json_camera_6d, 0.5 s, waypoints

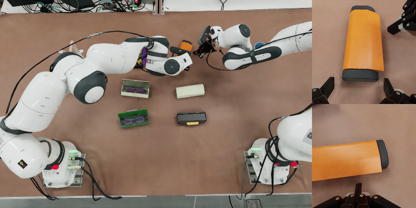R 250 -326 1186, -50 5 86, 45 -84 31, 0. L 141 -245 1165, 21 -23 95, 94 32 -12, 89. Camera 1024, -1 -35 -94
{"right": {"position": [0.250, -0.326, 1.186], "rotation": [-0.741, -0.543, -0.395, 0.448, -0.838, 0.311], "gripper": 0.000}, "left": {"position": [0.141, -0.245, 1.165], "rotation": [0.279, -0.918, -0.283, 0.938, 0.324, -0.125], "gripper": 0.089}}

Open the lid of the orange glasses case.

{"right": {"position": [0.247, -0.327, 1.190], "rotation": [-0.735, -0.554, -0.391, 0.460, -0.831, 0.312], "gripper": 0.000}, "left": {"position": [0.141, -0.246, 1.165], "rotation": [0.278, -0.918, -0.285, 0.938, 0.323, -0.126], "gripper": 0.074}}
